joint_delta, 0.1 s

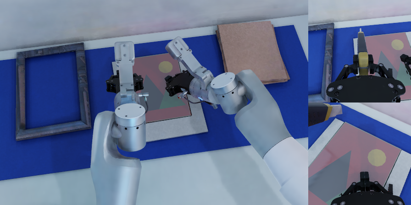R joints 52 8 -46 -47 28 35 15, 664 -14 30, 59 46 -67, 62 -78 1, 0. L joints -28 -11 15 -87 -8 58 24, 627 109 133, 83 5 -55, 3 -100 -5, 19. Camera 88 77 1013, 46 -4 -89, -8 -100 0

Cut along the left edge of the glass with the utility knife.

R503492496522497485504501 L464497494538400505586481
